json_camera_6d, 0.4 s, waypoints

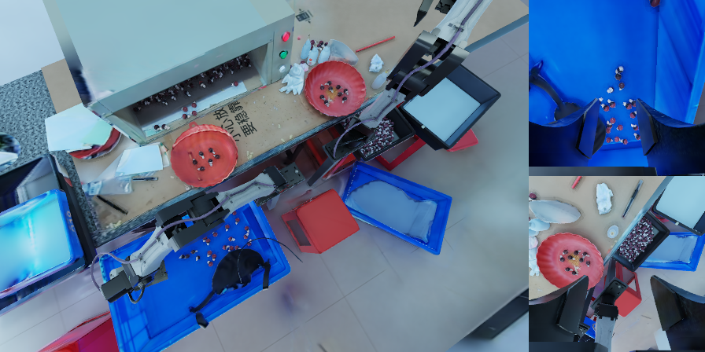R 490 -439 618, 18 -19 97, 92 38 -10, 87. L -380 332 792, -34 36 87, -33 -91 25, 50. Camera 798, 0 -26 -97
{"right": {"position": [0.490, -0.439, 0.618], "rotation": [0.348, -0.906, -0.242, 0.920, 0.380, -0.098], "gripper": 0.087}, "left": {"position": [-0.380, 0.332, 0.792], "rotation": [-0.882, 0.201, -0.426, -0.327, -0.913, 0.246], "gripper": 0.050}}

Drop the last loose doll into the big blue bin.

{"done": true}
